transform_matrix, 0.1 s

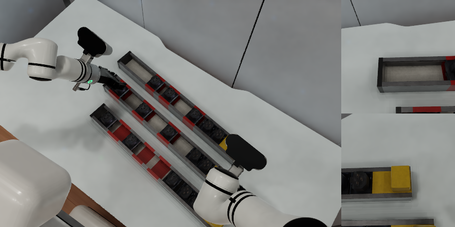R 385 -232 111, 33 -6 -94, -15 -99 1, 49. L 452 228 107, 50 -7 -86, -14 -99 0, 51. Camera 135 -207 990, 33 24 -91, 58 -81 0
right matrix: 0.930 -0.152 0.335 0.385 -0.139 -0.988 -0.061 -0.232 0.340 0.010 -0.940 0.111; gripper: 0.049
left matrix: 0.853 -0.143 0.501 0.452 -0.125 -0.990 -0.070 0.228 0.506 -0.003 -0.863 0.107; gripper: 0.051

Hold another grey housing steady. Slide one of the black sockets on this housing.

right matrix: 0.929 -0.131 0.346 0.389 -0.123 -0.991 -0.046 -0.222 0.349 0.000 -0.937 0.110; gripper: 0.050
left matrix: 0.853 -0.142 0.502 0.452 -0.123 -0.990 -0.071 0.228 0.507 -0.001 -0.862 0.107
